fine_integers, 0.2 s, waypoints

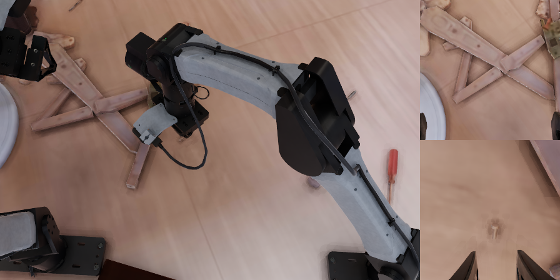R 270 84 45, 0 1 -100, 70 71 1, 32. L 269 339 249, 48 -9 -87, -18 -98 0, 97. Camera -115 6 709, 48 2 -88, 6 -100 0
26962,8387,4474,-11954,-29039,-141,3152,26856,33893,24879,29864,-2703,7808,9723

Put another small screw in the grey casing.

26819,8926,3362,-11327,-29381,-288,3228,26854,33866,24894,29854,-2704,7789,9820
